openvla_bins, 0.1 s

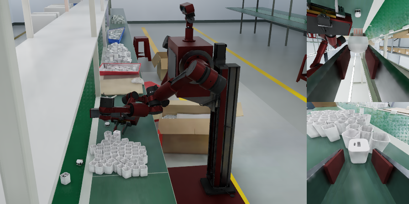R -199 169 1973, -28 72 -63, -95 -10 30, 48. L -262 45 1898, -12 -9 99, -99 4 -12, 26. Base. Camera 868, 0 -94 -34

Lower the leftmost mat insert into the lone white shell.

127 131 127 128 129 127 133 128 128 128 128 128 128 0 128 128 128
